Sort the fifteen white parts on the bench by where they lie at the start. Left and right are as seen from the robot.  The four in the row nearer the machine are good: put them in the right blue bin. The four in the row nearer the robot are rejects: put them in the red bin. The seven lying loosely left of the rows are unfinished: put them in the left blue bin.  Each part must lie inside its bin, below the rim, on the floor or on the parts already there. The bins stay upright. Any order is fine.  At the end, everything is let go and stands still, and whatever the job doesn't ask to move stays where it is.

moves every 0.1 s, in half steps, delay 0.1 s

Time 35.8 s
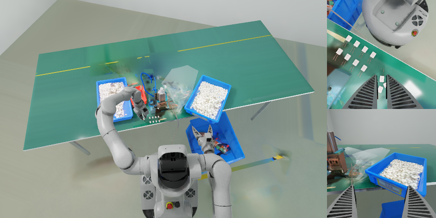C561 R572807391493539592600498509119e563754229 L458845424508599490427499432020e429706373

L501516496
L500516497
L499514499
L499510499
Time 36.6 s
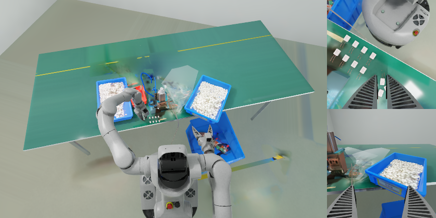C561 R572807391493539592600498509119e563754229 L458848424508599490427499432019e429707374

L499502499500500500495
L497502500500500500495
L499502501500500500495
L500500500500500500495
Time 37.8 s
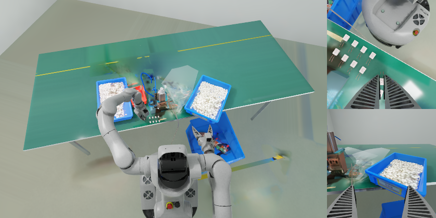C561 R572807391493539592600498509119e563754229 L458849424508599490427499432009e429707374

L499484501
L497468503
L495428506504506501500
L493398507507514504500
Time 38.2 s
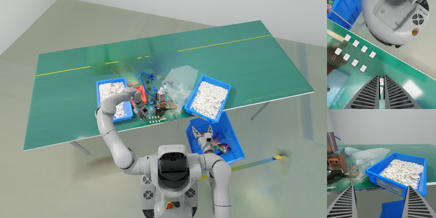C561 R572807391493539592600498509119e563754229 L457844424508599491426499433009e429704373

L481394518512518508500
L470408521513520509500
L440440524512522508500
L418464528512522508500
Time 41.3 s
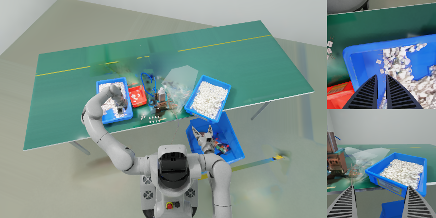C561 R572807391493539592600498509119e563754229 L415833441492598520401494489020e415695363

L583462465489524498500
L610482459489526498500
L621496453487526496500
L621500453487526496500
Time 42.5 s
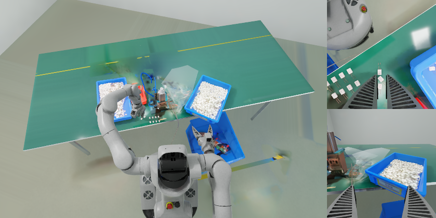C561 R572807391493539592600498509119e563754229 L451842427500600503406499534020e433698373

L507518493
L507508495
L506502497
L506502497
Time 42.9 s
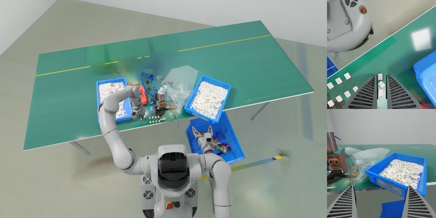C561 R572807391493539592600498509119e563754229 L452845426499600501406499535020e434701374

L506502497
L506502497
L506500497
L504500498
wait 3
L501506499
L501512499
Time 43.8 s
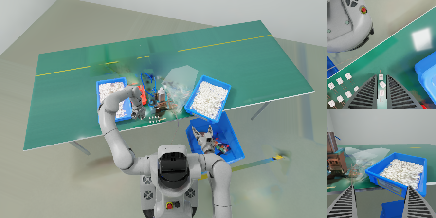C561 R572807391493539592600498509119e563754229 L452845426500600501406499535020e434701374

L501514499
L499514499
L497510500
L497508500
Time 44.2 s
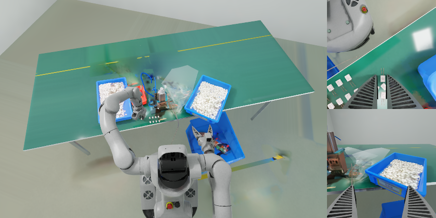C561 R572807391493539592600498509119e563754229 L453848425500600501406500535020e434702375

L496506502
L496504502
L496502502500498500495
L496500502500498500495
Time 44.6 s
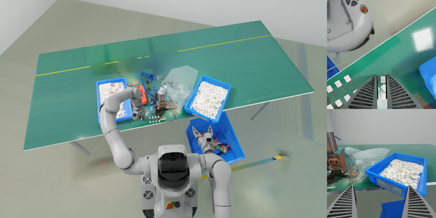C561 R572807391493539592600498509119e563754229 L453849425500600501406500535019e434703375

L497500500500500500495
L497500500500500500495
L497500500500500500495
L497500500501500501495
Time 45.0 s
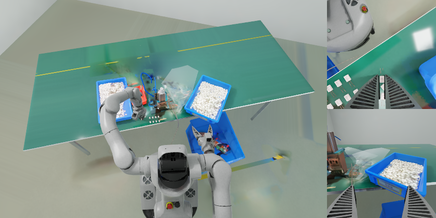C561 R572807391493539592600498509119e563754229 L453849425500600501406500535010e434703375

L497500500501500501495
L497500500500500500495
L497500500500500500495
L499500499499500501495
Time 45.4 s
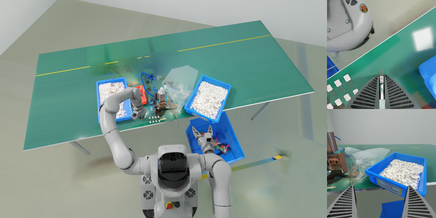C561 R572807391493539592600498509119e563754229 L453849426500600502406500535008e434703375

L499500499499500501507
hold
hold
hold
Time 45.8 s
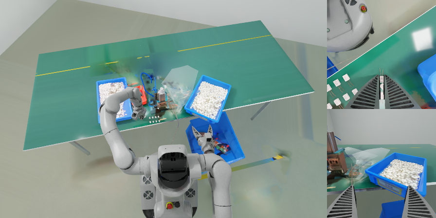C561 R572807391493539592600498509119e563754229 L452849426500600501406499535008e435703375

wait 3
L501484499
L501468499
L500428503504500501500
L499398504507502501500
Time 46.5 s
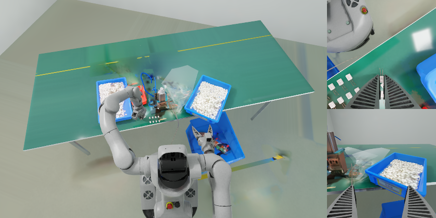C561 R572807391493539592600498509119e563754229 L453846425500600501406499535009e434701374

L488396510509502502500
L475410513510502504500
L444440522510502504500
L419464529510502504500
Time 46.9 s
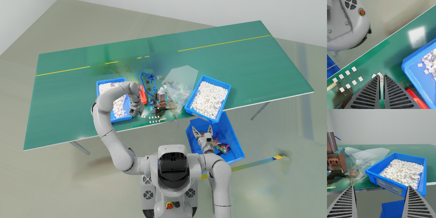C561 R572807391493539592600498509119e563754229 L449827427497600506407495536009e429688367

L391484533510500504500
L374492540511500502500
L379500538509500502500
L390504535509500502500
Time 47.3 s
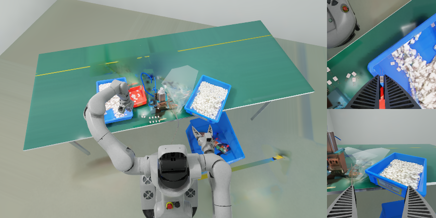C561 R572807391493539592600498509119e563754229 L426824434494599514408489537009e420688363

L416530529510500504500
L443556527511500502500
L470578521509502502500
L485588516507502501500
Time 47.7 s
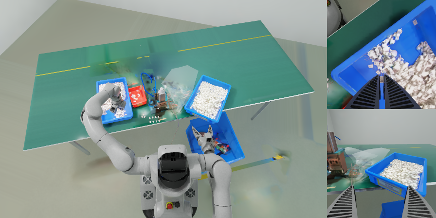C561 R572807391493539592600498509119e563754229 L411829439491598520408484537009e416692361

L493568510
L496546504503502503500
L497520506503502503514
L499508504501502501510
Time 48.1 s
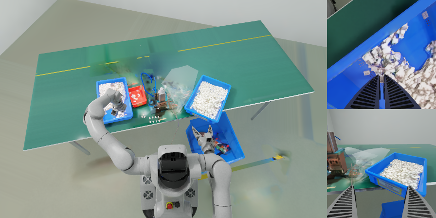C561 R572807391493539592600498509119e563754229 L409843441491597523409483537011e416700365

L499500504
hold
L499498504
L499498504
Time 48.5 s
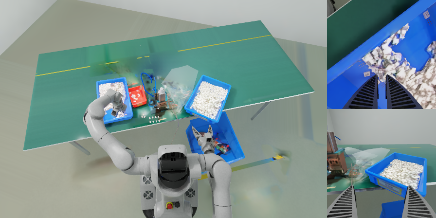C561 R572807391493539592600498509119e563754229 L409843441491597523409482537018e416700365

hold
hold
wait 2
L501484499
L501468496500500497500
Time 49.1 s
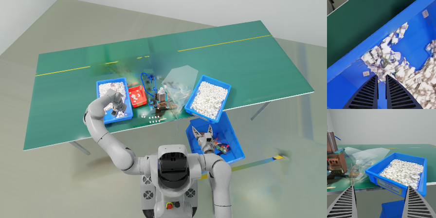C561 R572807391493539592600498509119e563754229 L409843442490597523409482537018e416700365

L507434490501502493500
L511408485501502493500
L533412487502502491500
L556430486502502491500
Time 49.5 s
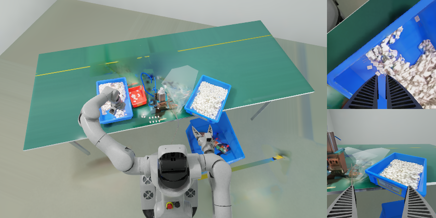C561 R572807391493539592600498509119e563754229 L412830439494597524409485539018e412692359

L591462480501502490500
L617482482502502489500
L631494481502504489500
L634496484502504491500
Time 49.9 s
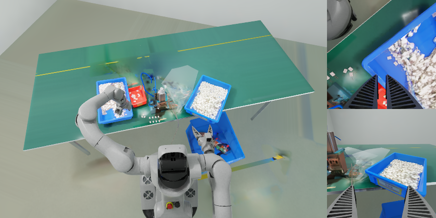C561 R572807391493539592600498509119e563754229 L430823436502597525409491540018e412687355

L614506487502504491500
L594520488501504493500
L564550498500502492500
L546576509500504492500
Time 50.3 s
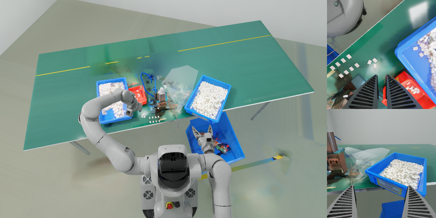C561 R572807391493539592600498509119e563754229 L451826434508596527409495542018e415687358

L525586512501502493500
L517582510500502494500
L510560507
L507540504
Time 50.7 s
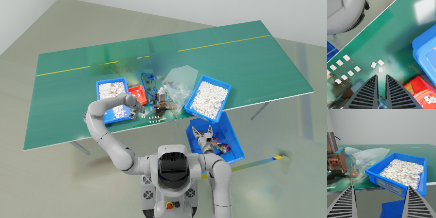C561 R572807391493539592600498509119e563754229 L456839437512595528410499543018e417695364

L506518503
L506506503
L506500503
L506498503
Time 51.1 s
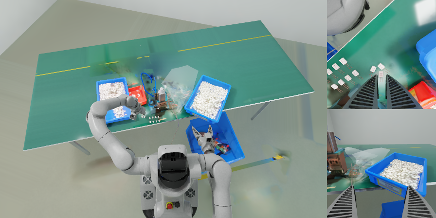C561 R572807391493539592600498509119e563754229 L456845437512596527410499543018e419698366

L504498501
L504498501
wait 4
L501506501
L503512503
L502514504
L502514504
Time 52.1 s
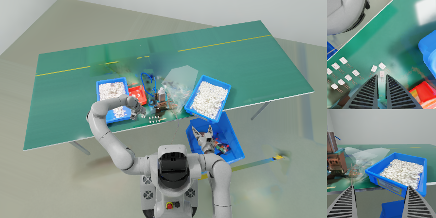C561 R572807391493539592600498509119e563754229 L457845437512595527410499543018e419699367

L500510503
L501508501
L500504503
hold
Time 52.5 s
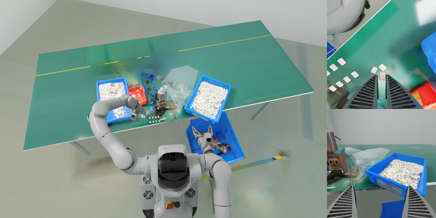C561 R572807391493539592600498509119e563754229 L457848437513595527410499543018e420701368

L499500501500500500495
L499500501500500500495
L499500501500500500495
L500502500500500500495
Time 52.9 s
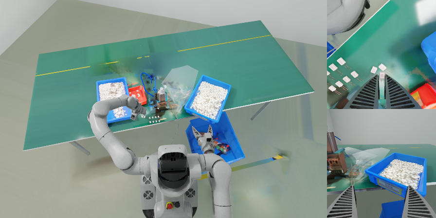C561 R572807391493539592600498509119e563754229 L457848438513595527410500543013e420701368

L500502500500500500495
L500500500500500500495
L500500500500500500495
L500500500500500500495
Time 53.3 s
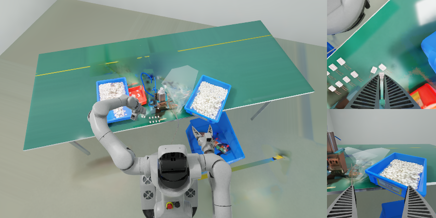C561 R572807391493539592600498509119e563754229 L457848438513595527410500544008e420701368

L500500500500500500507
hold
hold
hold
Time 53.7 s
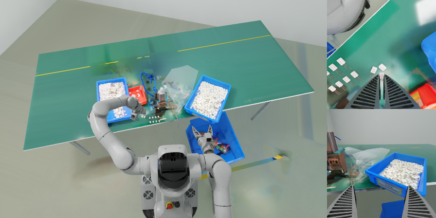C561 R572807391493539592600498509119e563754229 L457848438513595527410500544008e420701368

L497484497
L495468493
L489432482500502503500
L483404474499502507500
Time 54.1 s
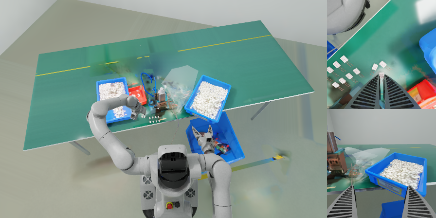C561 R572807391493539592600498509119e563754229 L457843437513595527410499544008e419698366

L477400484499504510500
L467410492499506510500
L441442503498506511500
L420464514498506511500
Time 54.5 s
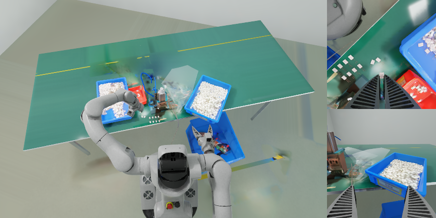C561 R572807391493539592600498509119e563754229 L453827434508596527412495547008e417687360

L391486528499506513500
L374494537498506511500
L376504536496504513500
L387512532496504513500
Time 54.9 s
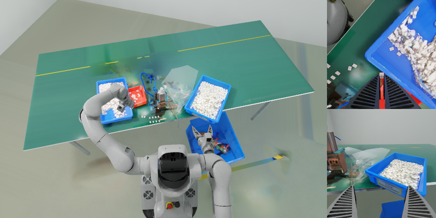C561 R572807391493539592600498509119e563754229 L430823441501597525416487553008e417686359

L418540525498506511500
L442560523499506510500
L469582513498506509500
L485592508496506510500
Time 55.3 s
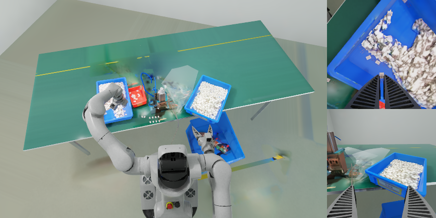C561 R572807391493539592600498509119e563754229 L415831447495597525420481556008e421691364

L493572502496504507500
L494546500
L494522500500502503514
L497508500500500503512
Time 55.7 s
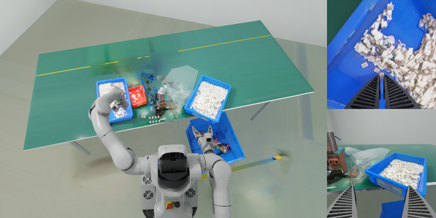C561 R572807391493539592600498509119e563754229 L414843448492597523422479559011e425699370

L497502500500500503507
hold
hold
hold
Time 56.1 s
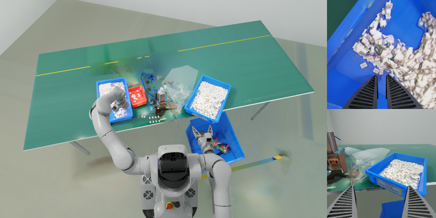C561 R572807391493539592600498509119e563754229 L414843449491597524422478559019e425700370

hold
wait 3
L501484496500502497500
L503466494
L504430493500506494500
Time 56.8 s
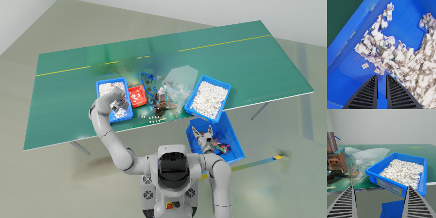C561 R572807391493539592600498509119e563754229 L414842447491597523422479559019e424698369

L511404488497508492500
L529410486498508493500
L549428482498510493500
L583460465497510492500
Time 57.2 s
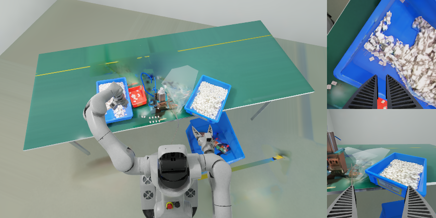C561 R572807391493539592600498509119e563754229 L418828445497598522424483563019e422689364

L606482458498510490500
L622492455498512490500
L622494455498512490500
L604504462497510492500
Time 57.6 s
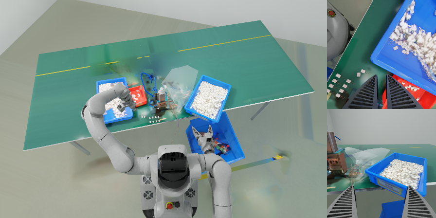C561 R572807391493539592600498509119e563754229 L441824435506598519429491569019e423682361

L588514472497510492500
L563546487497510492500
L544574497497508492500
L524586503498508493500
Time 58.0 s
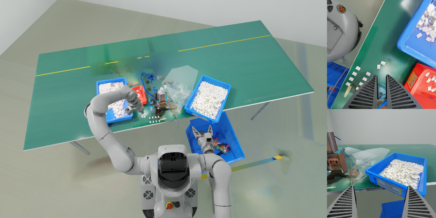C561 R572807391493539592600498509119e563754229 L457829430513598516433497574019e426684363

L517584508498508493500
L510560504
L504540501
L500520503
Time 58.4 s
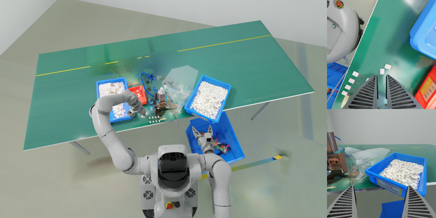C561 R572807391493539592600498509119e563754229 L460843431517598514435500576019e428693369

L499508504
L499500504
L499498504
L499498504
hold
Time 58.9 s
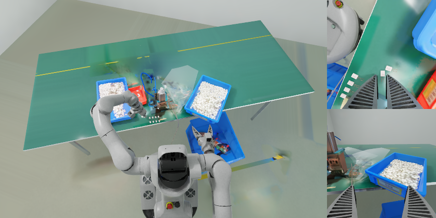C561 R572807391493539592600498509119e563754229 L460845431517598514435500576019e428695370

hold
hold
L500506503
L500512503
L500516500
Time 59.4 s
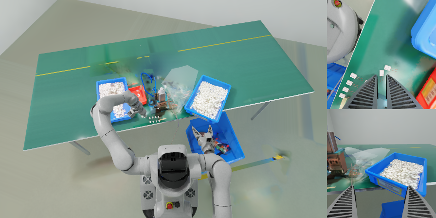C561 R572807391493539592600498509119e563754229 L460845432517597515435500576019e428695370

L501516499
L501512499
L501510501
L501506501
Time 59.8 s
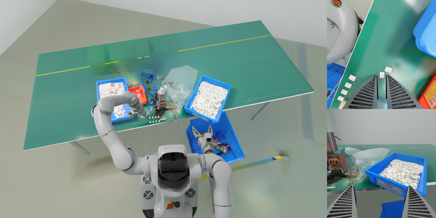C561 R572807391493539592600498509119e563754229 L460847431517597514436500576019e429696371

L500504500
L500502500501500501495
L500502500501500501495
L501500499500500500495
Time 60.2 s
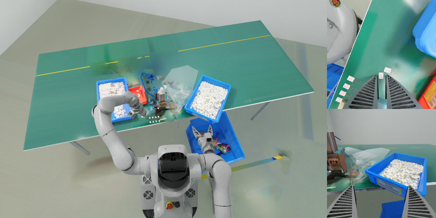C561 R572807391493539592600498509119e563754229 L460848432516598515436499576018e429697371

L503500500500500500495
L503500500500500500495
L503500500500498500495
L500500500500500500495
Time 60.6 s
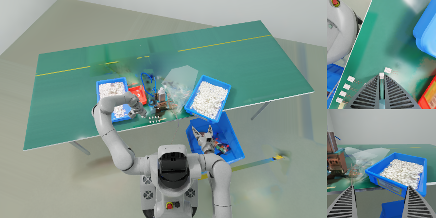C561 R572807391493539592600498509119e563754229 L460848432516598515436499576009e429697371

L501500499499500499495
L501500499499500499495
L500500500500500500507
hold
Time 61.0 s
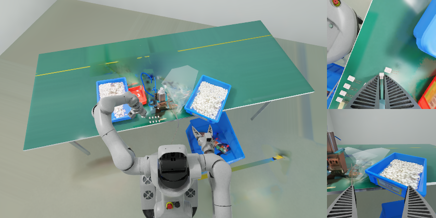C561 R572807391493539592600498509119e563754229 L460848432517597515435500576008e429697371

hold
hold
hold
L499482499
L494466497
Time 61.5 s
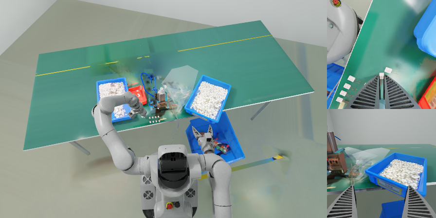C561 R572807391493539592600498509119e563754229 L460848432517597515435500576008e429696370

L487426494500490503500
L482394487502482504500
L469394499503478506500
L454412506503478506500
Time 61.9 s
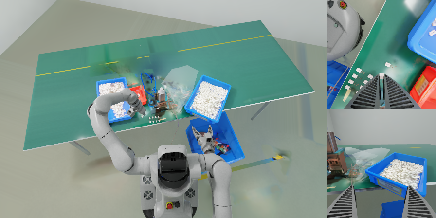C561 R572807391493539592600498509119e563754229 L458833430514598516430498571008e427687365

L422448518503476506500
L399472530503474506500
L376488538503470506500
L365494542503470506500
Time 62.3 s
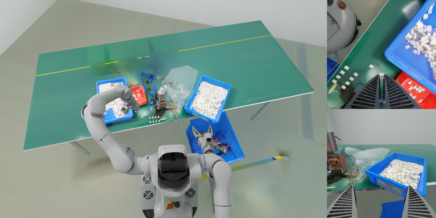C561 R572807391493539592600498509119e563754229 L442824434507598520419493558008e423681360

L367502539503470506500
L373508539503472506500
L402534530502472504500
L427556523500474506500
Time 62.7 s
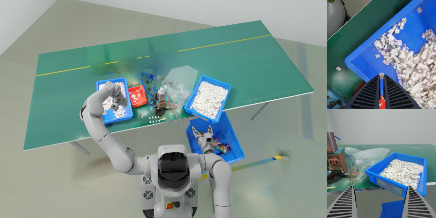C561 R572807391493539592600498509119e563754229 L416824443498597524409489540008e421686362

L460582515500476506500
L484594515502478504500e509572535
L495578506500486503500
L496556496499490501500
